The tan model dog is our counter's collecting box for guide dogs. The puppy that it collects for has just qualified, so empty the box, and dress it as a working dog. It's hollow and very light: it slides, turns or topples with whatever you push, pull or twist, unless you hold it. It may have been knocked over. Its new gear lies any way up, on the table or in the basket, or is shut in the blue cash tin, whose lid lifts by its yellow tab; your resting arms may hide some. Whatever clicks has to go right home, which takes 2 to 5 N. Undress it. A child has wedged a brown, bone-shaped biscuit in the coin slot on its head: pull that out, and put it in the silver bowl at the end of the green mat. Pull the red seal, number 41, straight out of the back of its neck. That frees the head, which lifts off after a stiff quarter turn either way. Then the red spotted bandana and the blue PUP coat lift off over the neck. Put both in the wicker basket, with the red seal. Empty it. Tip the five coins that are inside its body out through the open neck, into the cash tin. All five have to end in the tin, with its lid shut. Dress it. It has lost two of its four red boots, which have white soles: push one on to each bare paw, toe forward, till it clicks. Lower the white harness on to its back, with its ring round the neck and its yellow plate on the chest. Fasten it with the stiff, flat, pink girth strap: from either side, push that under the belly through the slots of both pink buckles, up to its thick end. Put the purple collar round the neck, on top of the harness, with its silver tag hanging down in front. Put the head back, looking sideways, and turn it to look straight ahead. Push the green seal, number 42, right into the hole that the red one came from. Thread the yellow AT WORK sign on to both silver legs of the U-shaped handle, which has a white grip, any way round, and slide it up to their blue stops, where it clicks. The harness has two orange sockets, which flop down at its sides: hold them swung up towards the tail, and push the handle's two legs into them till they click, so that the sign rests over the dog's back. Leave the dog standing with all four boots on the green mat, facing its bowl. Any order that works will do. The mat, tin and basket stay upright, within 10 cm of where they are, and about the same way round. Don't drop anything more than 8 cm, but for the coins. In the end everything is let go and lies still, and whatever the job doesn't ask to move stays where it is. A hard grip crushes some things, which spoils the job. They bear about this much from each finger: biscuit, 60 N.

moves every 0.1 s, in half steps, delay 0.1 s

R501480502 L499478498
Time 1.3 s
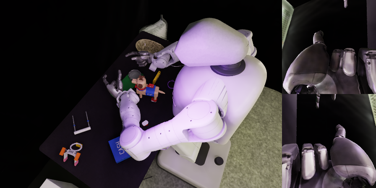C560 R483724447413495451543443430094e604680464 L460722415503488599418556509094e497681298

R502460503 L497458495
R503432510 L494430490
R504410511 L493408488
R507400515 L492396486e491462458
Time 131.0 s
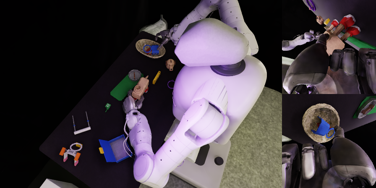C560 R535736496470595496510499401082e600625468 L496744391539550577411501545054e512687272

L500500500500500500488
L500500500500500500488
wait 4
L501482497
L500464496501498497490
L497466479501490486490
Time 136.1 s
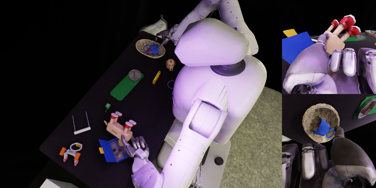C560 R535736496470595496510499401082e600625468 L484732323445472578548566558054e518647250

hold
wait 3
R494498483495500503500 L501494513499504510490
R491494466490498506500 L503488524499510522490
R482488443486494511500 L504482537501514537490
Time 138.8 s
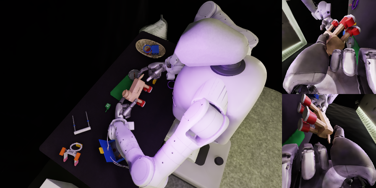C560 R507718403440524424557445439082e597656470 L490731376574498567446557562054e511682270

hold
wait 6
R492502491
R483504480
R482506478
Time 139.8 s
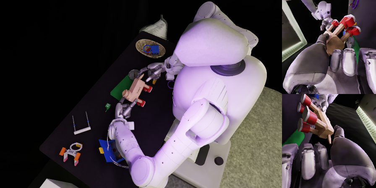C560 R505718401440523424557445438082e595657469 L490730376574498567446556562054e510682270

R485508479
R486508480
R487506482
R494504490499498498460
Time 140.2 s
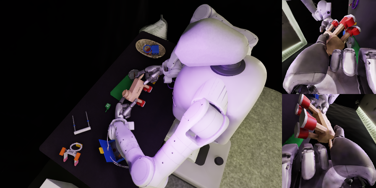C560 R502720397440523424557445439082e590659468 L490730376574498567446556562054e510682270

R499502498499498498460
R500500500500500500483
R500500500500500500487
R500500500500500500487
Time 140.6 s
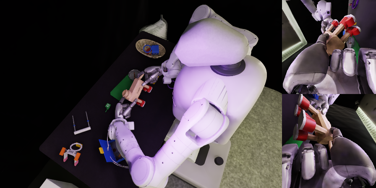C560 R502720396441523423557445439055e589659467 L490731376574498567445556562054e511682270

R500502500500500500487
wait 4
L501500502500500500531
L501500502500500500531
R501500502 L487490489500500500517
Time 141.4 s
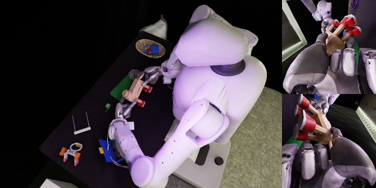C560 R502720396440523423557445439055e589659467 L490730376574497567446556562078e510682269

L474482476
R500498500503500501490 L464476470
R499498498 L458472469
R490498499514496512490 L452470489
